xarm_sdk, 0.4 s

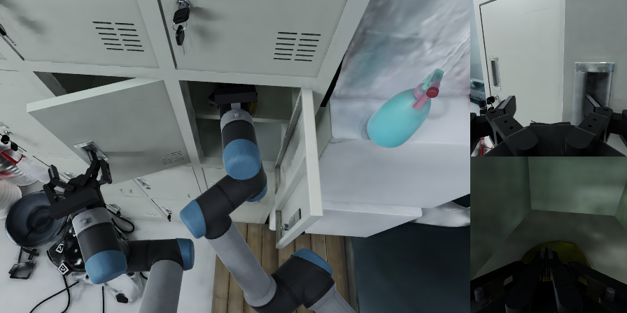R 848 187 489, 94 16 -31, 17 -99 0, 1. L 607 563 463, 85 53 1, 53 -85 0, 85. Camera 349 140 1120, 41 3 -91, 7 -100 0
right.set_servo_cartesian([847.9, 186.5, 489.3, 179.5, -71.7, 10.1])
right.set_gripper_position(13)
left.set_servo_cartesian([607.0, 562.7, 462.9, 32.3, -89.6, 179.8])
left.set_gripper_position(850)

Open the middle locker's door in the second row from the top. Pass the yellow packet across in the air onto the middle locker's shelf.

right.set_servo_cartesian([837.7, 180.9, 476.6, 181.0, -71.8, 7.2])
right.set_gripper_position(3)
left.set_servo_cartesian([605.2, 566.5, 461.0, 40.5, -89.7, 172.2])
left.set_gripper_position(849)
